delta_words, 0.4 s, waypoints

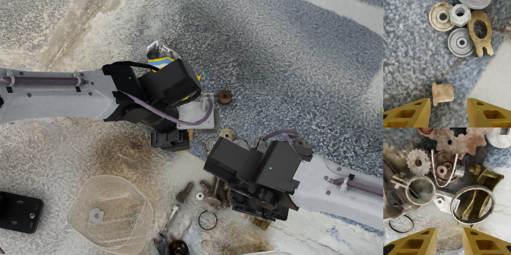R 116 772 129, 0 100 0, 97 0 -25, 21. L -14 799 280, 40 92 0, 3 -2 -100, 32. Camera 842, 0 94 34, 100 0 0

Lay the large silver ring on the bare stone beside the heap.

R right 7 down 4 away 2 tipnear 1 cw 1 tipright 1 close 1 L up 3 away 3 tipaway 1 ccw 2 close 1
